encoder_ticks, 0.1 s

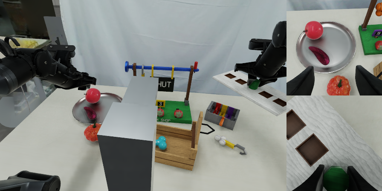R joints -27 96 -88 -3 59 6, 422 -289 264, 50 -5 -87, -9 -100 0, 26. L joints -2 57 -49 0 40 0, 288 291 266, 74 3 -67, 4 -100 -1, 51. Camera -176 -22 566, 81 17 -56, 20 -98 0
1745,3135,1042,2011,2718,2116,26,2022,2692,1491,2048,2509,2051,51

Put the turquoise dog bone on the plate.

1746,3133,1044,2011,2717,2115,13,1946,2763,1424,2002,2570,2170,47
